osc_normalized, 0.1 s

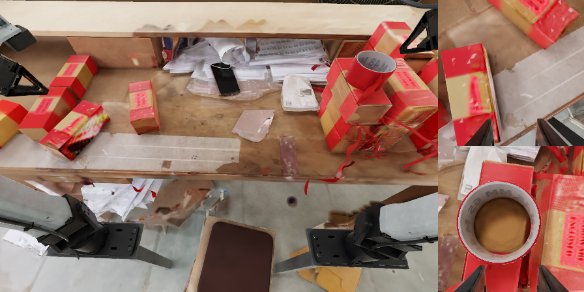R 322 -373 318, 54 10 -84, 18 -98 0, 35. L 268 420 251, 42 -26 -87, -50 -86 2, 30. Camera -82 1 553, 56 3 -83, 3 -100 -1

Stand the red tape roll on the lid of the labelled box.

done
